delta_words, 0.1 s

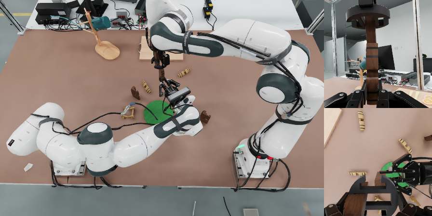R -20 756 639, 0 100 1, 50 1 -87, 83. L -7 882 620, -52 -13 85, 85 3 52, 21. Camera 1123, -1 90 44, 100 1 0

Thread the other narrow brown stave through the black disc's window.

R right 0 tipaway 0 close 40 L left 6 up 20 away 2 tipaway 2 cw 1 tipright 1 close 21
